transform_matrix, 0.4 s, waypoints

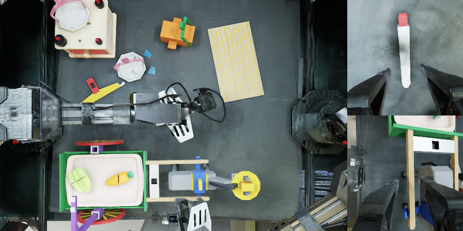R -231 -8 147, 26 52 -81, 95 3 32, 31. L 15 9 42, -1 -2 -100, -91 -40 2, 44. Camera -3 0 852, 3 1 -100, 0 -100 -1
right matrix: -0.187 0.947 0.260 -0.231 0.852 0.025 0.522 -0.008 0.488 0.319 -0.812 0.147; gripper: 0.031
left matrix: 0.405 -0.914 -0.009 0.015 -0.914 -0.405 -0.022 0.009 0.016 0.017 -1.000 0.042; gripper: 0.044

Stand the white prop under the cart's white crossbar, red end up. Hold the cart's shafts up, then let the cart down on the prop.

right matrix: -0.192 0.942 0.276 -0.220 0.863 0.028 0.504 -0.001 0.467 0.335 -0.818 0.120; gripper: 0.030
left matrix: 0.403 -0.915 -0.010 0.014 -0.915 -0.403 0.004 0.014 -0.008 0.007 -1.000 0.016; gripper: 0.043
